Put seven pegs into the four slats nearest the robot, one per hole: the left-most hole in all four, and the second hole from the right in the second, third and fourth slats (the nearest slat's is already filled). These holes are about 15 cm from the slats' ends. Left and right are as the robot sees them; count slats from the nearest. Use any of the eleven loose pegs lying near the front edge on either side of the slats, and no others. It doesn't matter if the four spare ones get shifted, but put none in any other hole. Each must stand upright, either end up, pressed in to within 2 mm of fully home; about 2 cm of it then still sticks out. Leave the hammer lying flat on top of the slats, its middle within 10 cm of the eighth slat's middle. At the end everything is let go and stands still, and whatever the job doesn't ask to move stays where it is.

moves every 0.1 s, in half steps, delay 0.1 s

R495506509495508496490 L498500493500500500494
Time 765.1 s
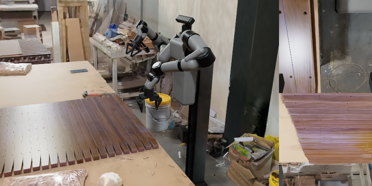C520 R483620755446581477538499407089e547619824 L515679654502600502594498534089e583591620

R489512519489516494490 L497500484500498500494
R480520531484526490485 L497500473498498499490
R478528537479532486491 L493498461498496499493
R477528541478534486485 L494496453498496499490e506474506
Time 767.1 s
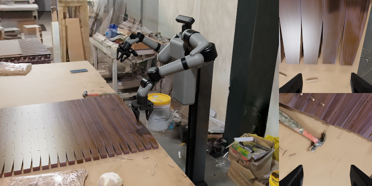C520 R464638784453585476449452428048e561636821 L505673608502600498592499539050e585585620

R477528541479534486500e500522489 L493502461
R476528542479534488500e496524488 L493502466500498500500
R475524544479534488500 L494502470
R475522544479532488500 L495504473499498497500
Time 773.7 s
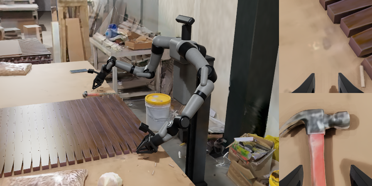C520 R414693797442582501502500600048e520656782 L498696572418557509510500599024e587614618

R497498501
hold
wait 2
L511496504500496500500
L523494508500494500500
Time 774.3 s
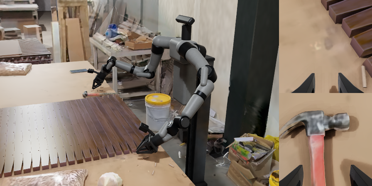C520 R414693797442581501502500600048e520656782 L498696571418557507509501600024e587613618

L548490515501490498500
L569488516501484498500
L573488516499484497500
L567488509499484497500
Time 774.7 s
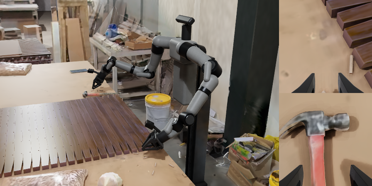C520 R414692797442581501502500600048e520656782 L508694576418557500500501600024e593604618

L554488509501484498500
L546492508501484498500
L538496507500484500500
L531498507500484500500
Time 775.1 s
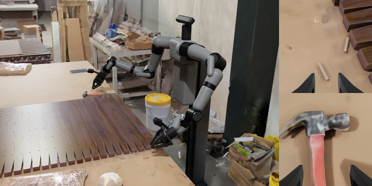C520 R414692797442581501502500600048e520656782 L516692578418557492490501600024e596598618

L521504506501484498500
L516510504501484498500
L506508500502484501500
L502510501502484501500
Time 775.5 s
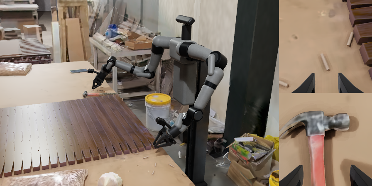C520 R414692797442581501502500600048e520656782 L519693578420557482480502598024e597596619

L497510501502486501500
L494512506504488499500
L494512506503494499500
L494510504
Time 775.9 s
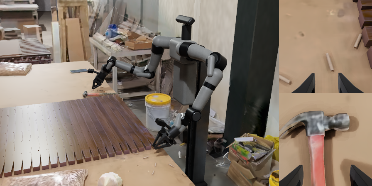C520 R414692797442581501502500600048e520656782 L518695578422557475471501596024e597598619

L496510501
L496510499
L496504499
hold
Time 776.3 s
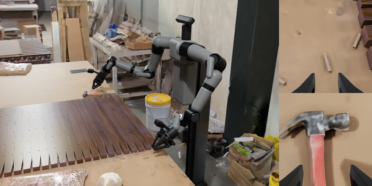C520 R414692797442581501502500600048e520656782 L517696578422557475470500596024e596599618

hold
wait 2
R499510496 L494508500
R502520490500498500500 L488516498
R501536485 L478526496
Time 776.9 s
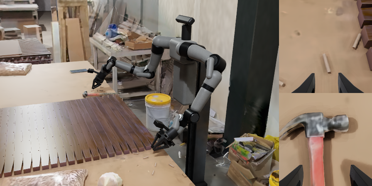C520 R413692797441581501502500600048e520656782 L516697578422557476471501596024e596600618

R502544484499496497500 L477532498
R506540489 L481526500
R502530494 L487522500
R498524493 L488518498502498501500
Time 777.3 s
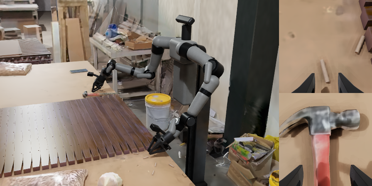C520 R413698796441581501500499600048e520657781 L512702577422557476471500596024e594606618

R500520489 L491514501
R498516493 L493514502
R499516497 L494512498
R499514496 L496508499
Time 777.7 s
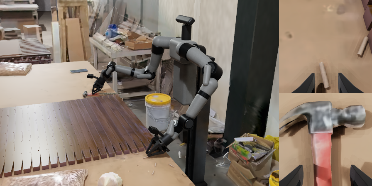C520 R413702795442581500500500600048e520657780 L510704577422557475470500595024e593609618

R500510494 L499508502
R499508496 L500510500
R498508495 L500510500
R498510495 L499508502
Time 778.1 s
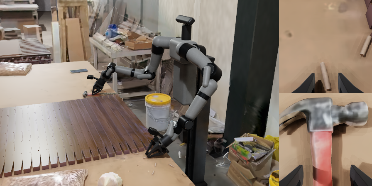C520 R413704795442581500500500600048e520657780 L510706576422557475469500595024e592611618

R498508495 L502508501
R497508497 L503506499
R498506495500500500460 L500506500
R499502496498500499460 L501504503
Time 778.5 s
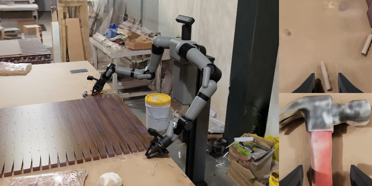C520 R412705795442581500500500600040e520657780 L509706576422557475469500595024e592612618

R499500496498500499468 L501504503
R499502496501500498479 L501504503
R499502496501500498479 L501504503
R499500497500500500479 L501504503
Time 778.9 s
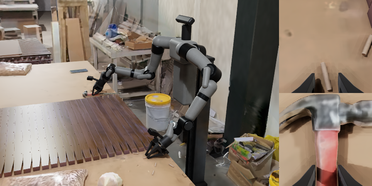C520 R412706795442582500500500600023e520657780 L509706576422557475469500595024e592612618

L501504503
L501504503
L501504503
L501504503
L501504503
L501504503
L501504503
L501504503
L501504503
L501504503
L501504503
L501504503
L501504503
L501502503
L501498503
L501498503500500500482
L504498499500500500482
L503498499500500500493
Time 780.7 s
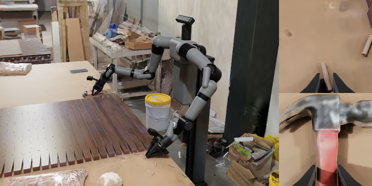C520 R412706794442582500500500600023e520657779 L509706576422557475469500595009e592612618

hold
hold
hold
hold
hold
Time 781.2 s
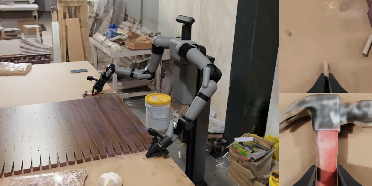C520 R412706794442582500500500600023e520657779 L509706576422557475469500595004e592612618

hold
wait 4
R500490500 L500490500
R500480500 L500482500
R502456501 L502468501495506490500
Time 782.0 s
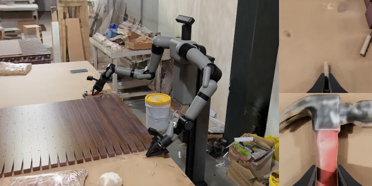C520 R413705794443582500500500600023e520657780 L510706577422557476470500595004e592609618

R496432501 L501454503490514481500
R491424478501496504490 L494444500485516484500
R491428461502492507490 L496452499485514484500
R493436449502492507490 L503470510489512483500
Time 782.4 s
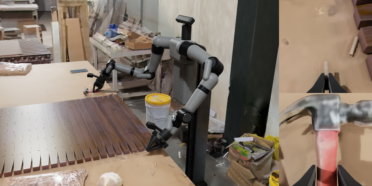C520 R415697790445583499499501600023e520657780 L510699579427565479480508598004e593602618

R499456438501488504490 L503474514489512483500
R504472431499484502490 L500472513488514485500
R502476429501482504490 L500470513488514485500
R500482460501490503490 L500480506491508490500
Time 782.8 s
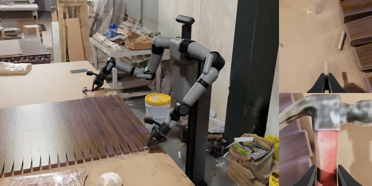C520 R416691775444583493488500599023e520658778 L511694583434573482492517598004e594596618

R500484458501490503490 L498484510491508490500
R503484446501486504490 L503486516490512486500
R501480428501482504490 L501480522489514483500
R499486457501488504490 L499482508491508490500
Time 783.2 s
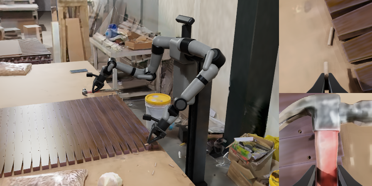C520 R417691766445583488480500598023e520659777 L512693587439578483501521598004e595592619

R500486458501488504490 L498484512493508491500
R499482444501486504490 L503490516490512486500
R501484428501482504490 L498484523488514485500
R496482458501490504490e491490507 L496486511492508493500
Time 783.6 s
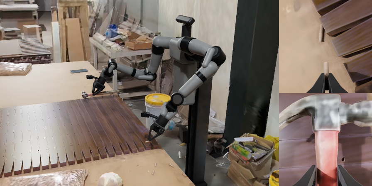C520 R420692751448583481468501595023e520659776 L512690591447583483512527596004e596590619

R494478457500490506490e489488507 L499488515493508491500
R493478449502486507490 L504492518490512486500
R497482433502482505490 L497488526490514486500
R493482459502488505490 L495490515493510491500
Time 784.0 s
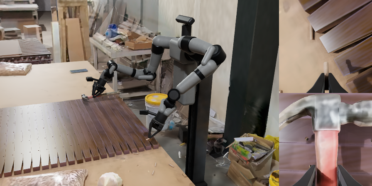C520 R422691740450583476459502591023e519658775 L513689595453586482521531593004e596588620

R491480461500490506490 L496492518493510491500
R494482447500488506490 L497494525492512487500
R499484425500482506490 L494492534491516484500
R495482449498488506490 L490492522495512492500
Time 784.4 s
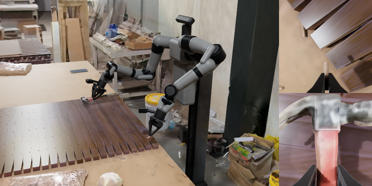C520 R423691731452583473452501588023e517657774 L514688598459589480530533590004e595587620

R490480456500490506490 L493494521495510492500
R493482444500486506490 L497496525492512487500
R498482423498480506490e473476492 L494494534491516484500
R495482449497488503490e478480496 L489494524495510492500
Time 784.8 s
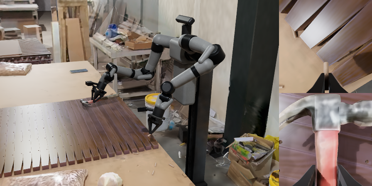C520 R425692717456583467442501581023e514655771 L515688603468592479542534584004e594588620

R492478459500490506490 L490494522495510492500
R490482452502488507490 L496496524492512487500
R499484427500482506490 L492494533492516487500
R494480447496490505490 L491496524495512492500
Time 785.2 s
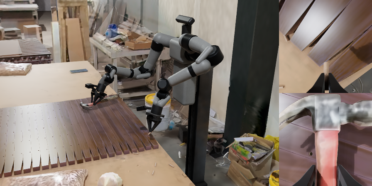C520 R426692708458584465436500577023e511652769 L515688607474594477550534580004e592589619

R491478448496490505490 L493494521493510491500
R494482440499486504490 L496494524490512488500
R501482420497480503490 L491496537492516487500
R498478442496486505490 L491496524495512492500
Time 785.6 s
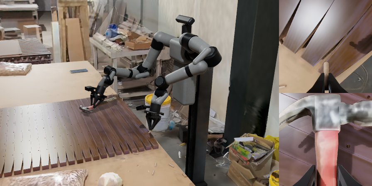C520 R428692695463584460428501569023e508649764 L516687612482595473560532573004e589591619

R493476449498488506490 L490494522495510492500
R494484440498484506490 L495494526490514486500
R501484422496480505490 L491494537491516484500
R503484416495476502490 L488494545489520483500
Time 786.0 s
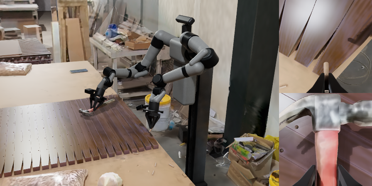C520 R429692686466584457422500563023e505645760 L516688616489595470568529567004e586592619

R499482421497474503490 L486492544486522480500
R496482435496472505490 L487492547487524478500
R496484441496472505490 L481490542487524478500
R495490454497472503490 L481488529484524479500
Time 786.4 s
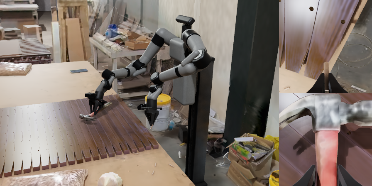C520 R431693672475583451412501547023e501638753 L518688626500593464582520554004e576593621

R495490460497472503490 L478488526484524479500
R494490468496472505490 L477488522484524479500
R495490473498472506490 L476490519484524479500
R496492477499474504490 L479492518485522482500
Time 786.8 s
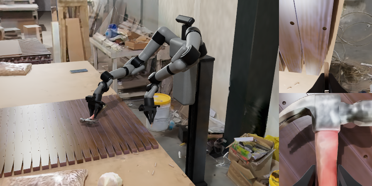C520 R431695665484583446404501529023e498632749 L518688631511588454592509539004e564590627

R496490482497474501490 L481494517485520482500
R495490483497482503490 L483500513491514490500e455488531
R495490485497492503490 L483506511494510498500
R498494489 L488510504497508501500
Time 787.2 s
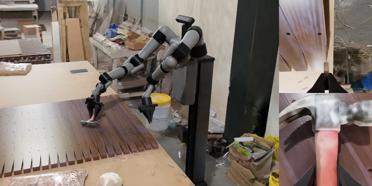C520 R431696663491583444401501516023e497629747 L516689634515583446596501529004e554587633

R497494490 L494512500498506499500
R495492492 L494510498
R496494494 L496512501498506499500
R496496492 L496512501500506500500
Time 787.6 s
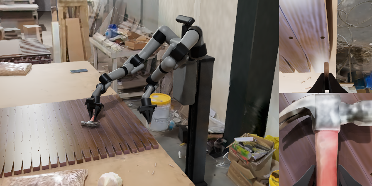C520 R432697663491583444401500516023e498629745 L516690634515582445596500526004e552588634

R496496494 L496510501
R498498495 L494508500499504502500
R496498494 L492508497
R496494492 L492504497
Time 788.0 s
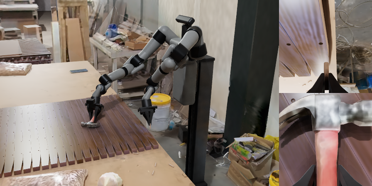C520 R431699663491583444401500516023e498629745 L516692634514582445597500525004e552589634

R496490492 L493502502
R496488492 L493500502
R496488494 L493500502
R496488494 L493500502
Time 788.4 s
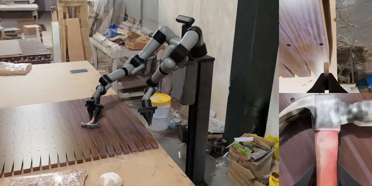C520 R432699662492583444401501516023e498629745 L516692634514582445597500525004e552589634

R495490496 L496500501
R497492497
R497494497
R499496497
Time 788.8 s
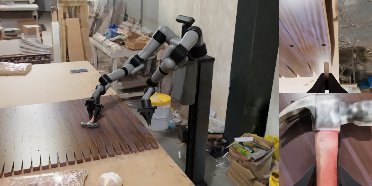C520 R431699662492582443401500515023e498629745 L515692634513582445597501524004e552589634

hold
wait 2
R500504500 L497506501498502499500
R500510500 L497510501
R502512501 L501514504500502500500
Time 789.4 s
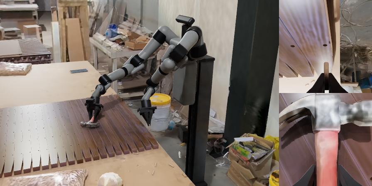C520 R431698662491582443401500515023e498629744 L514693634513582444597501523004e551590634

R504514501 L501514503
R504512501 L502508501
R503512503 L499506502501502498500
R503512503 L497508503
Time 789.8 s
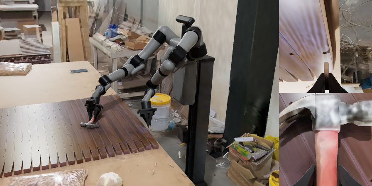C520 R431699661491582443401500515023e498629744 L515695634512582444598501522004e550592634

R503516503 L499510502
R504516501 L501510503
R504512501 L501506503
R504508501
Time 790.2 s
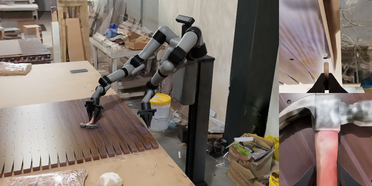C520 R430700662491582443401500515023e498629743 L514697634512582444598500521004e550593634

R504508501
R503508503
R503508503
R503508503
R503506503
R503506503
R503506503
R501504503
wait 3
L500500500500502500500
L499502502
hold
L499502504
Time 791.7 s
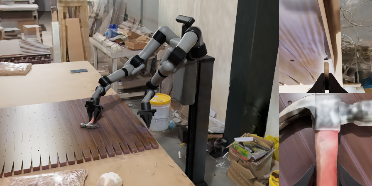C520 R431700661491582443401500515023e498629743 L514697634512582444598500521004e550593634

L499502504
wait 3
L500502500
L502504501500502500500
L500504500
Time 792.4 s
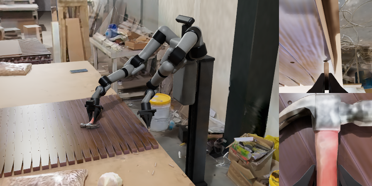C520 R431700661491582443401500515023e498629743 L514697635512582444598500520004e549593635

L501504498
L501506498
L501506498
L500506500
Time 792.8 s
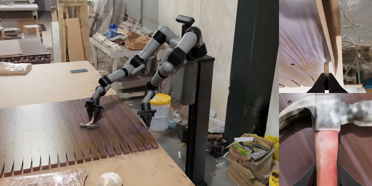C520 R431700661491582443401500515023e498629743 L514698635511582444598500520004e549594634

L499506502
L499504502
hold
hold
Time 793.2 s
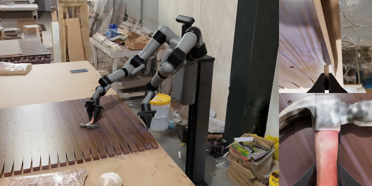C520 R431700661491582443401500515023e498629743 L514699635512582444598500520004e549594635

hold
L499504502500502500496
L497508501
L499510502
L499512502
L499512502
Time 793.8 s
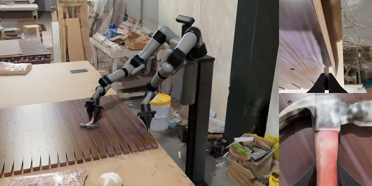C520 R431700661491582443401500515022e498629743 L514699634511582443598500520004e549595635

L501510503
L502506501
L502506501
L502502501501500498514
L502498501501502498506
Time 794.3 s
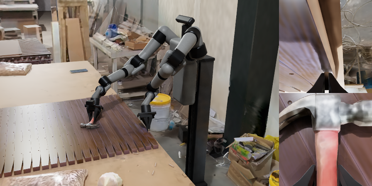C520 R431700661491582443401500515022e498629743 L514701634511582443598500519006e549596635

R500500500500500500521 L501498503500500500513
R500500500500500500521 L501496498500500500508
R500500500500500500518 L501498498500500500506
L501496496
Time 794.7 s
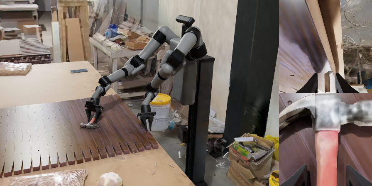C520 R431700661491582443401500515041e498629743 L514701635511582444598500519019e549596635

L501496496
L501498498
hold
R500488500 L503488499
R500476500 L503476499
R501462515499504502500 L502464490499494504500
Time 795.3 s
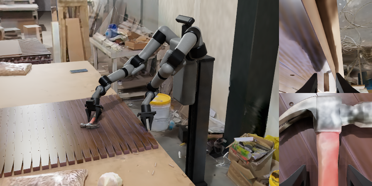C520 R432698660492581442401500515042e498629746 L514699636510582444598500517019e550595634

R497454537501510503500 L502458482498488510500
R491470565501514504507 L505470474499482515500
R493492583501514504507 L501480468500480517500
R501508592502516501500 L505488468500480517500
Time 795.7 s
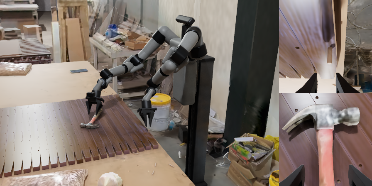C520 R431689667486580441402498520046e497630755 L513693632507582444597508524019e553592632

R502514565503512499500 L515502482502486507500e517502489
R501508556500510500507 L513504481502486507500e517504489
R500500564499512504507 L503496474501484515500
R499500580499516504500 L504494465500480519500
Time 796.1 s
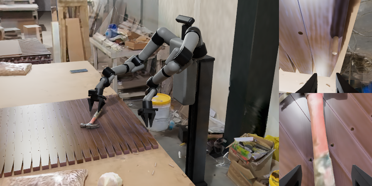C520 R432689679482580442404498527052e499634767 L513692628505584445593517534019e558593629

R498512565502512501500 L517502476501486509500
R502512560502510501506 L514506479502486507500
R503502563499512502506 L507500475502484513500
R500504581499516502500e533524556 L510500467500480517500
